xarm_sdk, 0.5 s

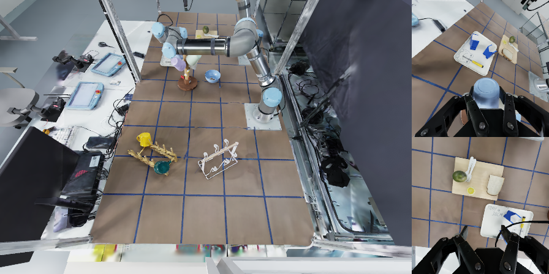R 633 -583 305, -1 1 -100, -17 99 1, 83. L 682 -41 248, -13 -58 -80, -86 -34 38, 62. Camera 447 1137 1015, -2 -49 -87, -100 -1 3
right.set_servo_cartesian([633.1, -583.1, 305.3, 179.3, -0.5, -170.4])
right.set_gripper_position(808)
left.set_servo_cartesian([682.2, -40.7, 247.5, 154.5, -27.1, -56.0])
left.set_gripper_position(600)

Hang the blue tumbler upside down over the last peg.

right.set_servo_cartesian([633.2, -583.1, 305.2, 179.4, -0.4, -170.4])
right.set_gripper_position(812)
left.set_servo_cartesian([678.6, -37.7, 243.2, 154.8, -27.2, -56.1])
left.set_gripper_position(207)
